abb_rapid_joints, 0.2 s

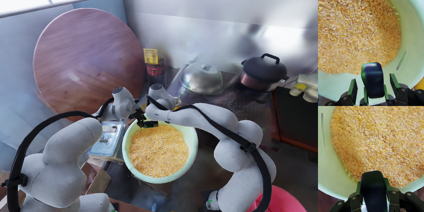R joints 32 9 6 -103 3 115 128, 480 7 714, 0 8 -100, -100 0 0, 45. L joints 3 -5 -28 -120 -24 122 -102, 479 78 732, 0 -34 -94, 100 0 0, 67. Camera -107 -1 1517, 69 -3 -73, -8 -100 -3
T_ROB_R: MoveAbsJ [31.8,9.2,5.9,-103.5,3.0,115.3,128.0], vmax, fine, tool0;
T_ROB_R: g_MoveTo 45.2;
T_ROB_L: MoveAbsJ [3.2,-5.5,-28.3,-120.0,-24.2,121.5,-102.4], vmax, fine, tool0;
T_ROB_L: g_MoveTo 67.2;

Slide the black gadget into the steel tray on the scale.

T_ROB_R: g_MoveTo 4.7;
T_ROB_L: MoveAbsJ [2.9,-4.8,-28.7,-120.8,-24.4,123.0,-102.6], vmax, fine, tool0;
T_ROB_L: g_MoveTo 67.8;
